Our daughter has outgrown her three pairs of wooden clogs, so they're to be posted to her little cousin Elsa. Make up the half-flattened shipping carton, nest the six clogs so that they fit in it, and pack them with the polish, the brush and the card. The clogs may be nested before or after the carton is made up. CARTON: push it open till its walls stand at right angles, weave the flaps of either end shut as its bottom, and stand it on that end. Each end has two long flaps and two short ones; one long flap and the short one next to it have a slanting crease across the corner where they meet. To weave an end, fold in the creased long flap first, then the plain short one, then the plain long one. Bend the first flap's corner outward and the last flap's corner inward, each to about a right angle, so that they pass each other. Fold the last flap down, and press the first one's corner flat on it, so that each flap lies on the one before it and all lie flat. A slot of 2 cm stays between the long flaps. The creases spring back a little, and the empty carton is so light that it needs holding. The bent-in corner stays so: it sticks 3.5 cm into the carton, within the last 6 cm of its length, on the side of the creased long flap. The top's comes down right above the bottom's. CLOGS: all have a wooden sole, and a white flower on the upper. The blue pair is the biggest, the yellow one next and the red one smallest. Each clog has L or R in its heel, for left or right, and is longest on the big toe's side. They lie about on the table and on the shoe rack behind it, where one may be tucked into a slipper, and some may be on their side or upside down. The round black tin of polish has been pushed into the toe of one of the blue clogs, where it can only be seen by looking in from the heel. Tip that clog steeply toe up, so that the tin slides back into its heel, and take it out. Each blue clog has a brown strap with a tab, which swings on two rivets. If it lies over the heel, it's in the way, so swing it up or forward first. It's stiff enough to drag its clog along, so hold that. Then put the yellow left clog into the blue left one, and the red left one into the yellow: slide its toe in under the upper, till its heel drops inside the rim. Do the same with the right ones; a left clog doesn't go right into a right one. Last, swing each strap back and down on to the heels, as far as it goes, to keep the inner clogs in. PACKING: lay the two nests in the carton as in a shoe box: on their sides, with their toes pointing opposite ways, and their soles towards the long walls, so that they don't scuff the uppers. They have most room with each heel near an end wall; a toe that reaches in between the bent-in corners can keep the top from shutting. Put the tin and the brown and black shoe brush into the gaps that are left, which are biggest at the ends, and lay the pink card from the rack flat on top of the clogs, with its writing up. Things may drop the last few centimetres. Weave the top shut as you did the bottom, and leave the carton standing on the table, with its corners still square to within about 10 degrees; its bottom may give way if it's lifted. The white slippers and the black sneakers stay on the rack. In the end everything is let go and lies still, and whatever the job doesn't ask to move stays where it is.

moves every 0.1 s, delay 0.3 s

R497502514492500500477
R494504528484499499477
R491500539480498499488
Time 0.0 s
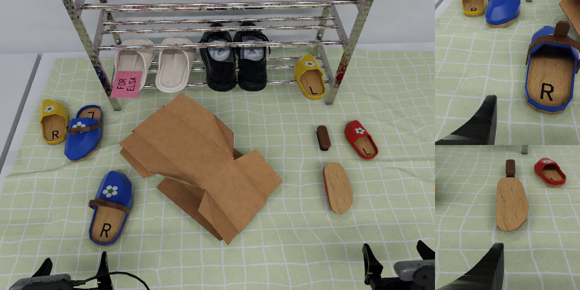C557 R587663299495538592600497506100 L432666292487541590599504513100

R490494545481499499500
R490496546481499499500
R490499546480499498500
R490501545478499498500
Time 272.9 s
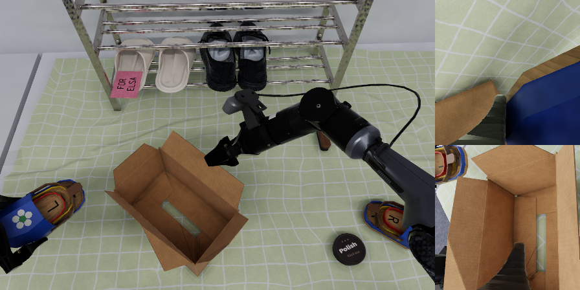C557 R500641336425566501548554569078 L410655308525577559445462574086

R511455464521495491500 L510449513517509520490
R511454465521495491500 L514452513517510519490
R510452466522495492500 L518455512517511518490
R508466479516497495500 L525461510517514516490
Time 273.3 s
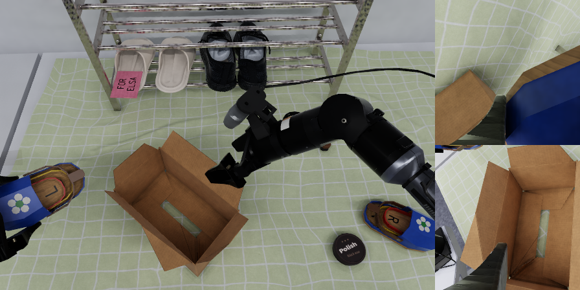C557 R503625323429570510545534583095 L413640312516571568463441571086

R506482492509499497500 L528465509517515515490
R504494501504501499500 L534473508516518513490
R503498503 L539479506515519511490
R502498503 L544486504514521508490
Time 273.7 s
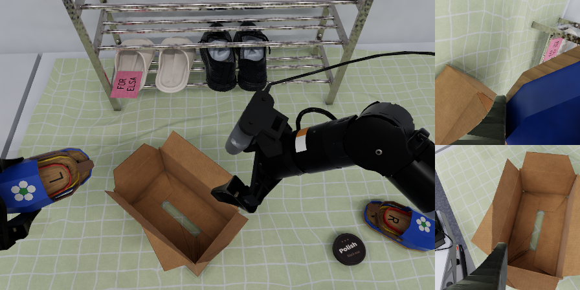C557 R505612312433572519540514591095 L419629315515563576484425565086

R502498503 L546491502513521507490
R502498503 L546493501512522506490
R501498503 L546493501512522506490
R500498502 L546493501512521506490
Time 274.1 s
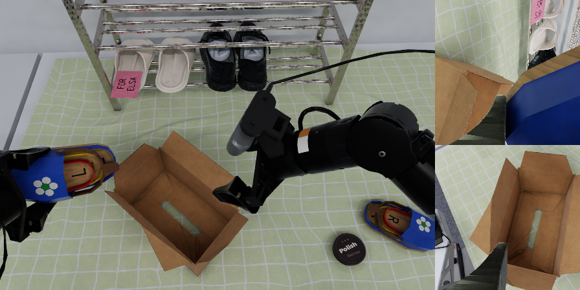C557 R506612312434573520541512591095 L434623317530553580508416553086

L547493501513521505490
L545493502513521505490
L543492503513520505490
L543493503513520505490
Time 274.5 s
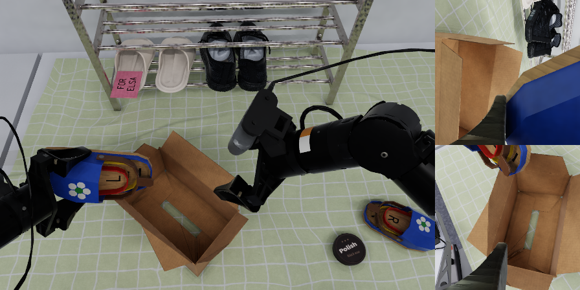C557 R506611313434572521541511590095 L448623317546548575524412542086

L542495504512519505490
L542497505511519504490
L542497506511519504490
L542496506511519504490
